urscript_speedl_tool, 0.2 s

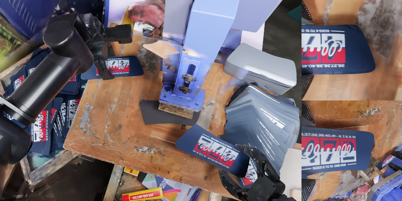R 225 739 75, -46 56 69, 44 -53 72, 89. L -141 813 400, 20 98 -2, 2 -3 -100, 83. Camera 841, 0 95 32, 100 0 0

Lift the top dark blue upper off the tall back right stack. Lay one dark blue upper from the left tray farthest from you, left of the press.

speedl(in_tool([0.163, -0.076, 0.202, 0.21, 0.22, -0.02]), a=5) # right
rq_move(42) # right
speedl(in_tool([0.131, -0.075, 0.112, -0.02, -0.25, 0.71]), a=5) # left
rq_move(56) # left
